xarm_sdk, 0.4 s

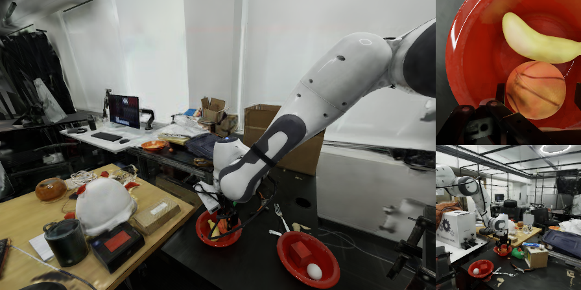R 665 176 53, 0 0 -100, 97 -24 0, 71. Camera 331 521 563, 69 -63 -36, -67 -74 1
arm.set_servo_cartesian([664.5, 176.4, 53.2, -179.8, 0.1, 76.1])
arm.set_gripper_position(691)

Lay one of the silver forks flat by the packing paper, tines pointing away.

arm.set_servo_cartesian([637.2, 147.5, 101.1, -179.9, 1.9, 84.0])
arm.set_gripper_position(655)
